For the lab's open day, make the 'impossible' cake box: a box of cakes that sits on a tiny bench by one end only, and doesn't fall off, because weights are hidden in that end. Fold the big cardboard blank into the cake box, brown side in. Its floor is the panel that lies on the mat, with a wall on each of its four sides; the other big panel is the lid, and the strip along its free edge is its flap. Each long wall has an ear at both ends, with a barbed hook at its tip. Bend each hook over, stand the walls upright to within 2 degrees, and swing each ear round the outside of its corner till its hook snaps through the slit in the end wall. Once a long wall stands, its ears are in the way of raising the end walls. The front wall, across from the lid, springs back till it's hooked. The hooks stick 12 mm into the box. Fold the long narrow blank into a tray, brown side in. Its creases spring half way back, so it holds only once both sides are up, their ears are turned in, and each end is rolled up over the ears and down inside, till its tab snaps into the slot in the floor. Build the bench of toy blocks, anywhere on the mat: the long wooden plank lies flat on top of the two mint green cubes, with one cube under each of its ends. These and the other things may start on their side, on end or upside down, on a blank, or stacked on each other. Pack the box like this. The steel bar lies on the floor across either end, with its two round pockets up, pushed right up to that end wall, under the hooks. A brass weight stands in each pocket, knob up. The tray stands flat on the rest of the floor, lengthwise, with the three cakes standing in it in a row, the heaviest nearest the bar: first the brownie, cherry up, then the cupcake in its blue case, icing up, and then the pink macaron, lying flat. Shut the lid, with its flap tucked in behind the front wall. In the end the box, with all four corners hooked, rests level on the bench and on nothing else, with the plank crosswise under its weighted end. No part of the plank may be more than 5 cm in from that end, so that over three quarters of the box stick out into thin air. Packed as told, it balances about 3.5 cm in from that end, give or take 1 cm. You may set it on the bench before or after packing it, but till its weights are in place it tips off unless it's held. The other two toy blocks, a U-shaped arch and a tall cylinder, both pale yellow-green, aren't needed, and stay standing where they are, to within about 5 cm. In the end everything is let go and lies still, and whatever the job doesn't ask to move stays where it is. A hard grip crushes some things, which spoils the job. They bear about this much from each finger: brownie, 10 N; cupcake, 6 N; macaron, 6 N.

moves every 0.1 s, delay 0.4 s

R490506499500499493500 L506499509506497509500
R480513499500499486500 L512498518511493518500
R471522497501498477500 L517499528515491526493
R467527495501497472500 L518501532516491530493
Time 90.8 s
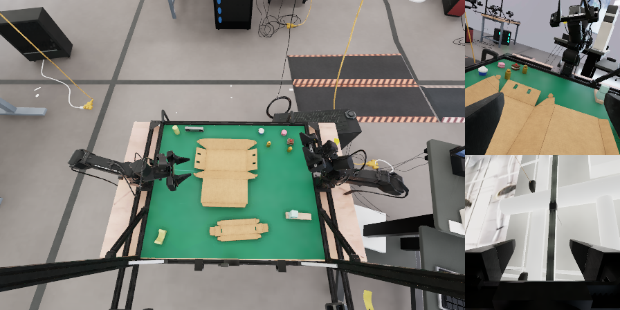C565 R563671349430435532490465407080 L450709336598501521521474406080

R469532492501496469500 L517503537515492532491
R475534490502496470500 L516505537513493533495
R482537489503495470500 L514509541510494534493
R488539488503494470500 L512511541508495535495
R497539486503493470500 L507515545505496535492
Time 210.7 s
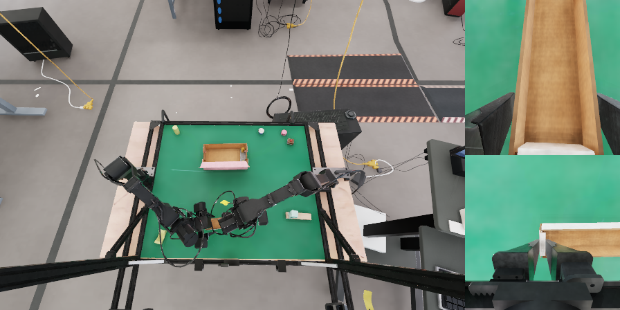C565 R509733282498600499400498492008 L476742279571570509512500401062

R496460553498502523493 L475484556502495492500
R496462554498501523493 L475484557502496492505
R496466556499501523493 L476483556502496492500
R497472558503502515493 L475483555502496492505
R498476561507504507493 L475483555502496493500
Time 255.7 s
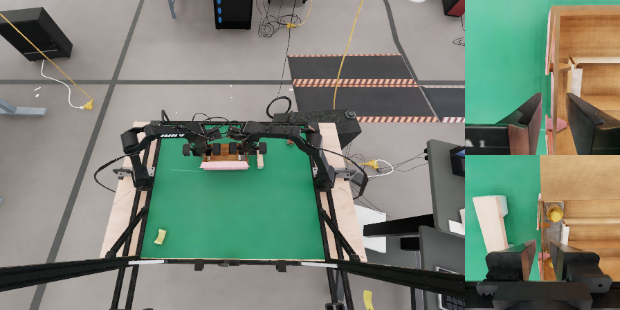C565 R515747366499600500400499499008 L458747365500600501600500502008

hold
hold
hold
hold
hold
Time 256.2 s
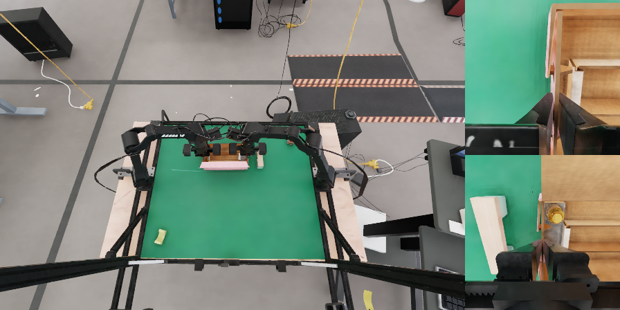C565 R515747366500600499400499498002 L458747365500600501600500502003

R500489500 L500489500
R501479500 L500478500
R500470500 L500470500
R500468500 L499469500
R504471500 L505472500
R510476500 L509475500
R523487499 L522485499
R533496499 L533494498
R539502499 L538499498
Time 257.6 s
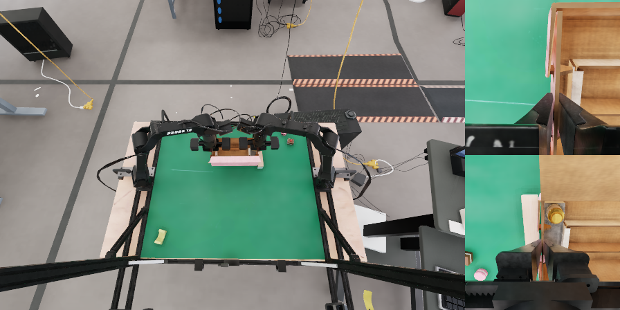C565 R529731365500600499400500498002 L472731365499600501600501502003

R503508500 L503508500
R501508500 L501509500
R500509501 L500510500
R500510501 L500510500
R500506500 L500506501
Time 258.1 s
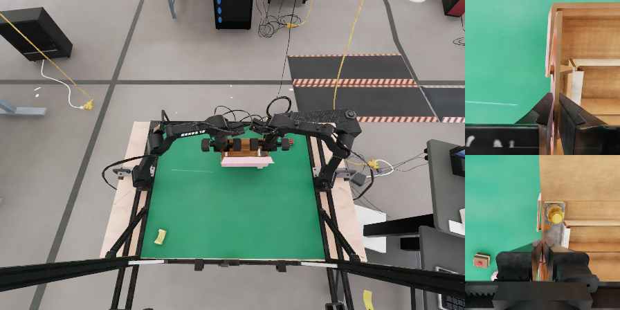C565 R540733365499600499400499498002 L483733364499600501600501502003

R500502500 L500502500
R500500500500500499515 L500500501500499499515
R500501500500500499515 L500500500500500499515
R500501500500500500511 L500500501500500500511
hold
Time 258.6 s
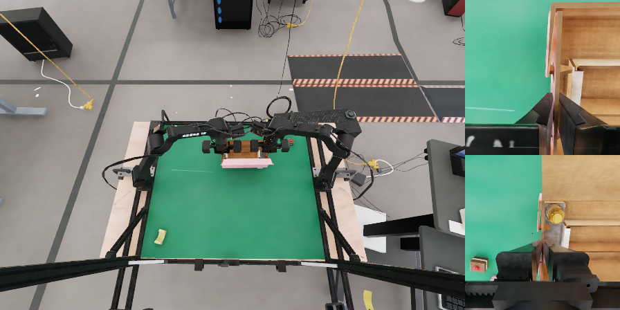C565 R540736365499600499400499498002 L483736364499600501600501502003

hold
hold
hold
hold
hold
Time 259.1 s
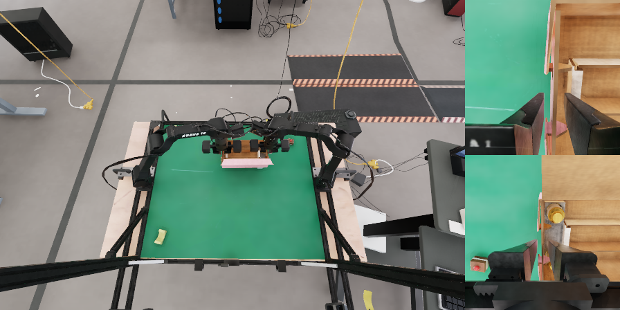C565 R540736365499600500400499498015 L483736364499600501600501502016

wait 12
R500486500 L499487500
R501472500 L498475499
R505467503503501505500 L491467504508508494509
R508468507506502510500 L484468509516516488509
R529489521502505502514 L479469512521522484515
R548510532497508490514 L477470512523523483510
R557524538495510487519 L478475509524524483515
R555527537497509489512 L480479506524524483511
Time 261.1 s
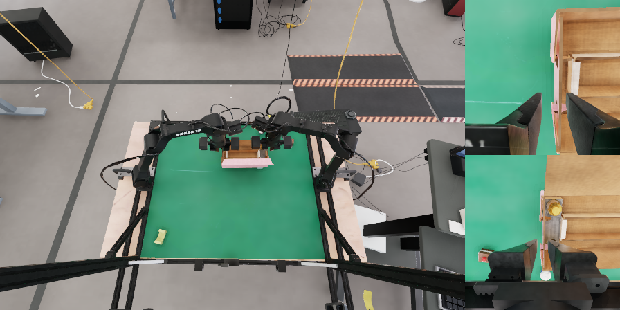C565 R541726366495600502400495499015 L481726365505600507600496495021

R552531536498509492516 L483488499523524483516
R550534534499508493510 L486495494523524483511
R537529525500507496510 L491505487523524483516
R524523517500504497505 L494511482524524482511
R510512507 L496519476524524482516
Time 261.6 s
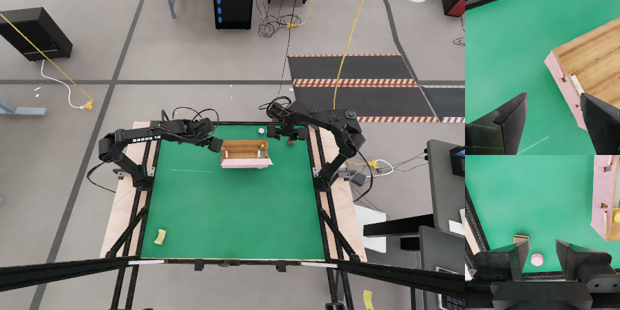C565 R568734383509600498402509515042 L469712369546581536581478446047

R503505502 L497522473523525482511
L498527473522523484514
L498528476520521485509
L498530485512512491505
L499530494504504497500
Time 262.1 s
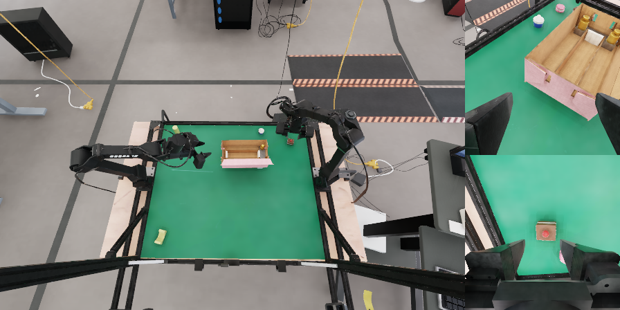C565 R579744391513599497403514522051 L466718360578550536548487414069

L500518500
L499506501
hold
hold
hold
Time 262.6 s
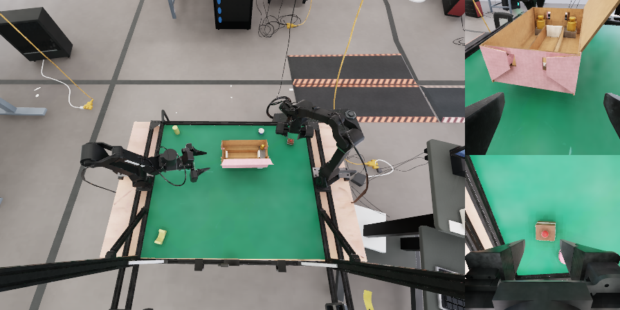C565 R579744391513599497403514521051 L466732352592529525526501403079

hold
L500489500
L500479500
L512474508499502507491
L522475517498504514491
L532482527497507522479
L538489531497508527484
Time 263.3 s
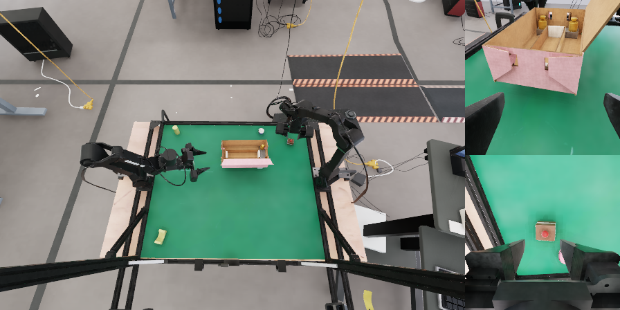C565 R579744391513599497403514521051 L466729353592530525526501403079

L541495533497508528475
L541499533497508528483
L540503533496507528476
L539505532496508528484
L528508523497506520486
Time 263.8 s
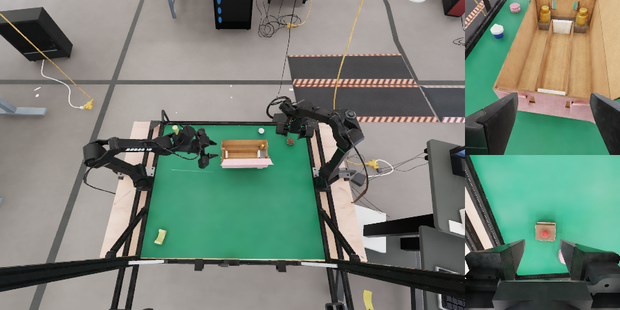C565 R579744391513599497403514521051 L482721366576563514515503401050

L518509515499504513493
L509506507500501506500
L503501502
hold
hold
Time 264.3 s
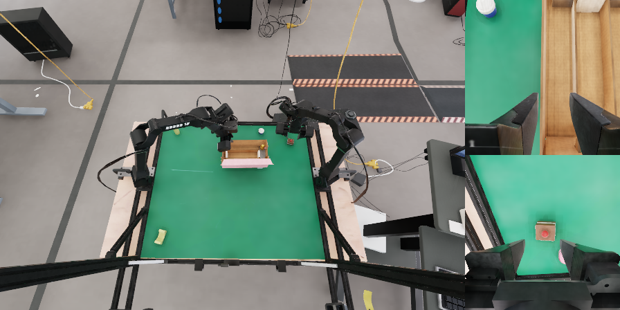C565 R579744391513599497403514521051 L497724379548588502503501400023

L501508500
L501516500
L500521500
L500521500
L500521500
L500521501
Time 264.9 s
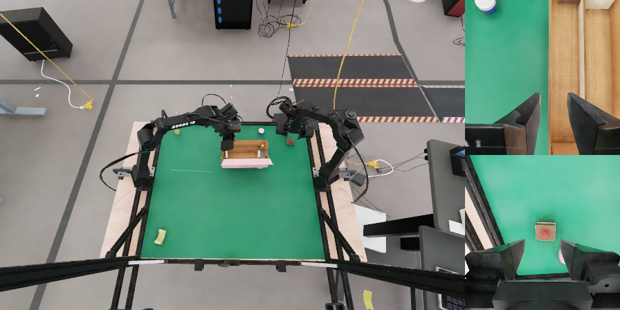C565 R579744391513599497403514521051 L498728380545589502503501400021

L500513500500501500491
L500505500501501500491
L500500500502500500491
L500500499502500500495
L500500499502500500490
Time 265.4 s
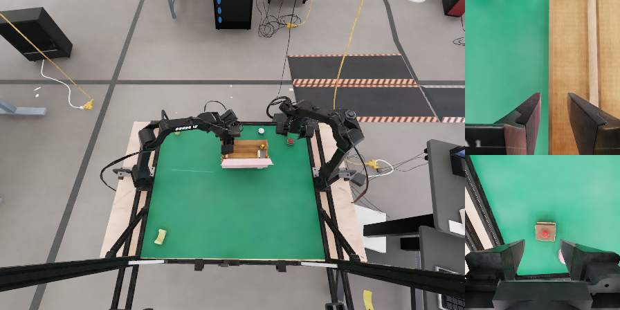C565 R579744391513599497403514521051 L498737380545589502503501400019

L500500499502500500493
hold
hold
hold
hold
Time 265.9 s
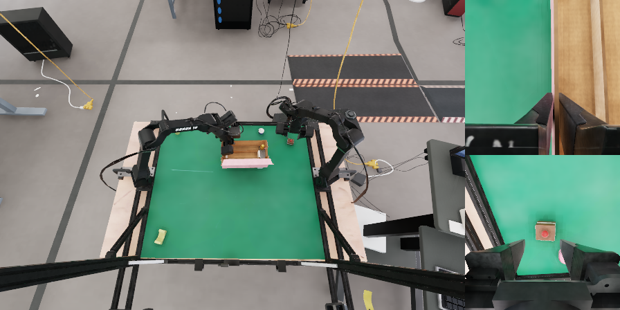C565 R579744391513599497403514521051 L498738380545589504502504400003

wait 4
L500499500500500500514
L500499500500500500509
L501499500500500500505
hold
hold
hold
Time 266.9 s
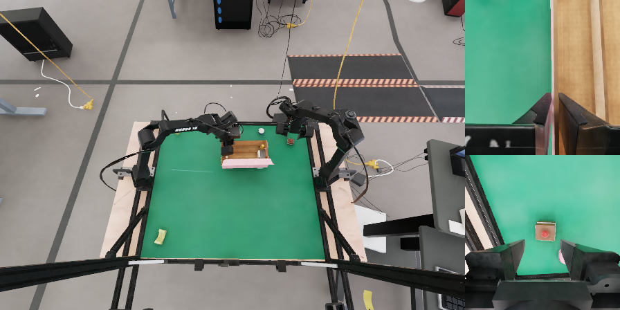C565 R579744391513599497403514521051 L498738380545589505502505400012

L500500501500500500510
L500500501500500500510
L500501500500500500506
hold
hold
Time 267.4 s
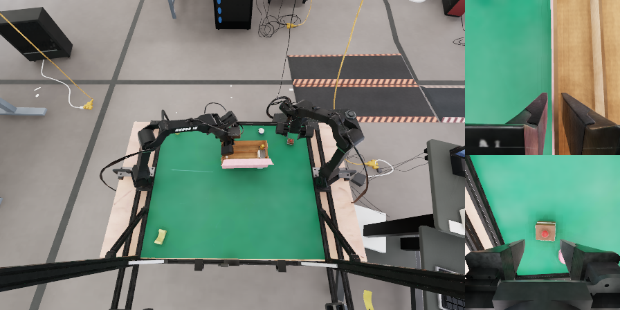C565 R579744391513599497403514521051 L498738380545589505502505400014

hold
L500487500
L499474500
L497461498500500498500
L494455497
L472467490499500487520
L474485491499501487520
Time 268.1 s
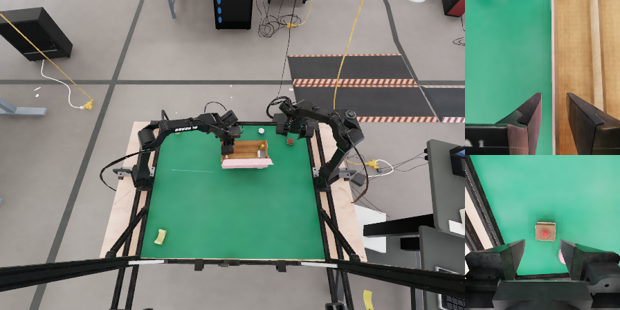C565 R579744391513599497403514521051 L498735380545589505502505400019

L462496486499501482512
L449489481500501477519
L440486477499501471517
L441486478499501472526
L442487478499501473518
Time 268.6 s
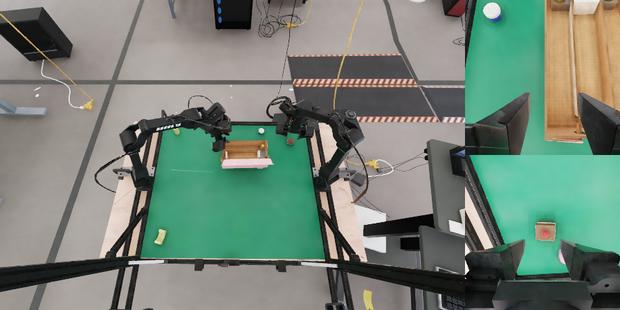C565 R579744391513599497403514521051 L487720375559580504503504400039

L454488483499500478518
L466491487499500484510
L483495493500500492505
L495499497
hold
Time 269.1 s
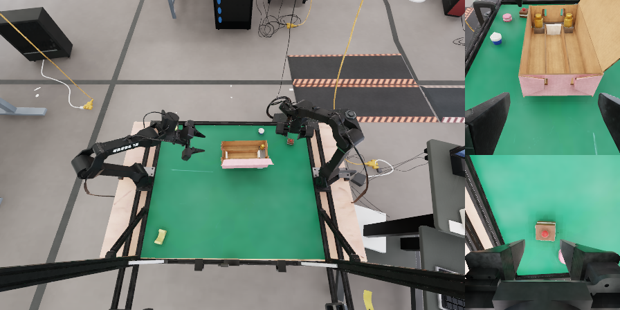C565 R579744391513599497403514521051 L459713365590545503503501400075

hold
hold
R501507500
R501514499
R501519498
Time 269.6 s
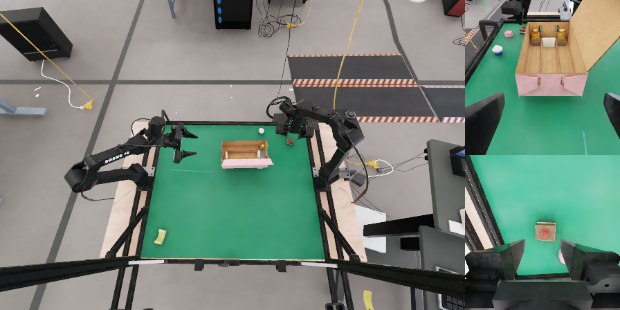C565 R579744391513599497403514521051 L454711363592538503503501400079

R500519499
R500519500
R500518500
R500511500500500500495
R500504499500500500495
R500500499500500500495
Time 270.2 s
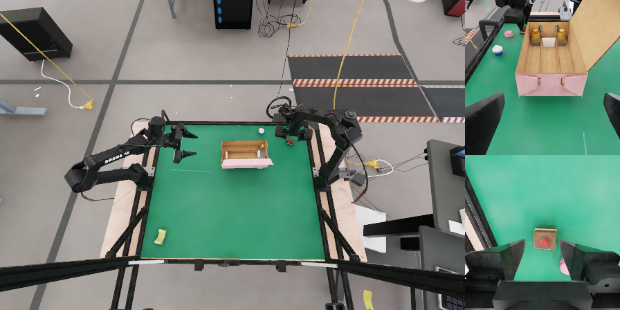C565 R579752391513599497403514522051 L454711363592538503503501400079

R500500499500500500495
R500500500500500500495
R500500500500500500495
hold
hold
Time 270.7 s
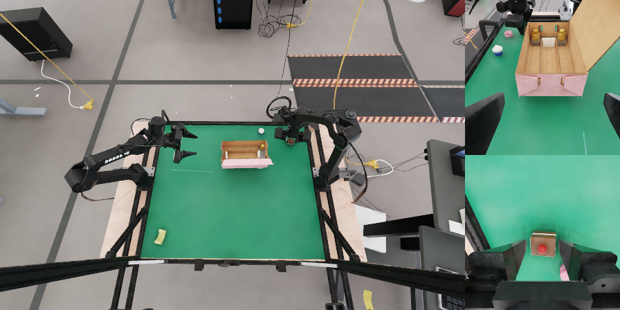C565 R579755391513599497403513522045 L454711363592538503503501400079

hold
hold
hold
R500500500500500500495
R500500500500500500495
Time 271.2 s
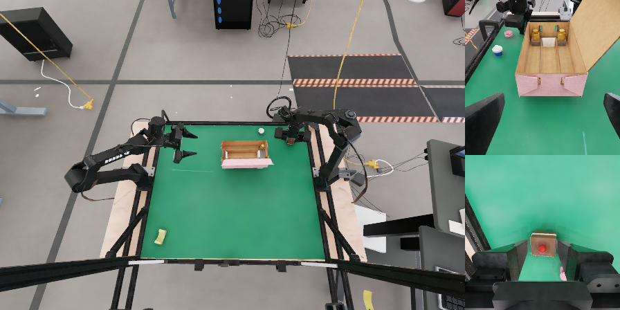C565 R579755391513599497403513522041 L454711363592538503503501400079

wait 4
R500500500500500500495
R500500500500500500495
hold
hold
hold
